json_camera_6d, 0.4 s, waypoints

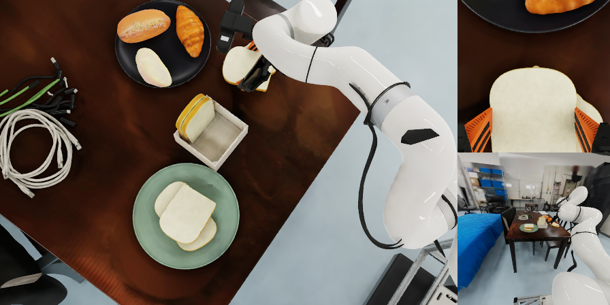R 45 -221 1506, -35 13 93, 29 -93 24, 96. Camera 1429, 0 -25 -97
{"arm": {"position": [0.045, -0.221, 1.506], "rotation": [-0.892, -0.353, -0.282, 0.291, -0.926, 0.240], "gripper": 0.096}}

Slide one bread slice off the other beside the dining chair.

{"arm": {"position": [0.045, -0.230, 1.467], "rotation": [-0.891, -0.352, -0.288, 0.289, -0.927, 0.239], "gripper": 0.094}}
